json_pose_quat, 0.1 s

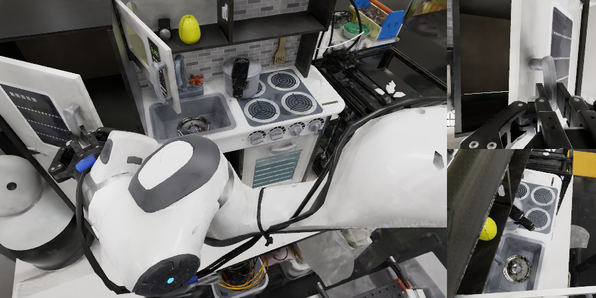R 477 620 774, 91 35 -20, -37 93 -3, 17. Camera 66 474 1151, 61 -19 -77, -30 -95 0
{"arm": {"position": [0.477, 0.620, 0.774], "rotation": [0.622, -0.155, 0.760, 0.106], "gripper": 0.017}}

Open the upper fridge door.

{"arm": {"position": [0.459, 0.635, 0.773], "rotation": [0.629, -0.159, 0.749, 0.135], "gripper": 0.000}}
